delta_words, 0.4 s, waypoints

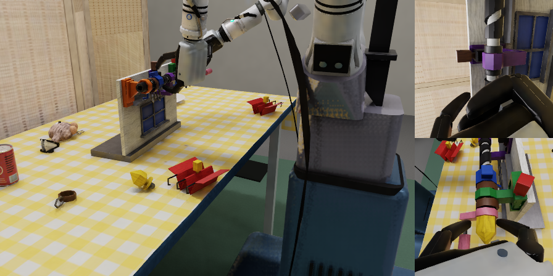R -38 195 1142, -20 69 -69, -93 10 36, 36, tips -7 71 134, -6 129 141, -14 89 85, -32 88 81, -51 93 79. L -119 181 930, -88 34 34, 31 94 -13, 41, tips 14 67 134, 15 129 142, 20 86 84, 37 87 77, 55 94 72. Camera 391, 0 35 93, 100 0 0

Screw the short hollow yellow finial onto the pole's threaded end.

R right 6 up 28 away 31 tipaway 1 cw 1 open 7t500501500i500499500m500500500l500500500 L right 0 tipaway 0 open 1t500501500i500499500l500500500
